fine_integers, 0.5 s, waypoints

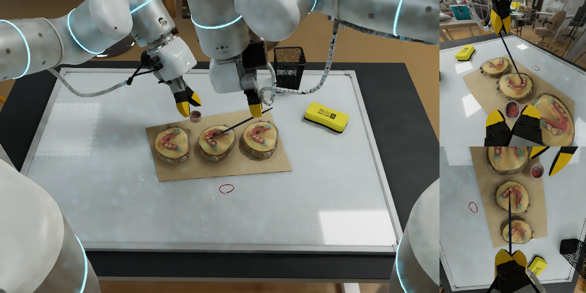R 741 -81 140, -2 -20 -98, 100 -7 0, 3. L 814 70 74, -42 -49 -76, -76 65 0, 30. Camera 62 29 838, 64 -2 -77, -3 -100 0
74120,-8129,13950,21891,20410,-2276,329,81443,6977,7439,10375,-22487,3787,3037

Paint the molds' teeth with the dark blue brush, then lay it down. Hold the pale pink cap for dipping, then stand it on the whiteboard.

75247,-8311,13870,23052,19212,-2407,0,81445,6983,7431,10360,-22485,3801,0
